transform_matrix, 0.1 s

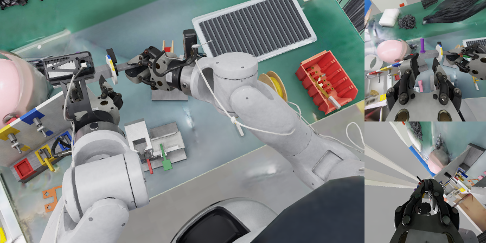R 520 -92 272, 81 43 -40, -55 32 -77, 7. L 501 3 342, 82 -26 -51, -37 -92 -12, 32. Camera 224 2 891, 20 -16 -97, -62 -78 0
right matrix: 0.203 -0.554 0.807 0.520 -0.845 0.317 0.430 -0.092 -0.494 -0.770 -0.404 0.272; gripper: 0.007
left matrix: 0.442 -0.368 0.818 0.501 -0.286 -0.922 -0.260 0.003 0.851 -0.119 -0.512 0.342; gripper: 0.032

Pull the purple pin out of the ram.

right matrix: 0.204 -0.554 0.807 0.520 -0.845 0.317 0.430 -0.092 -0.494 -0.770 -0.404 0.272; gripper: 0.000
left matrix: 0.448 -0.320 0.835 0.528 -0.293 -0.935 -0.201 -0.007 0.844 -0.155 -0.513 0.353
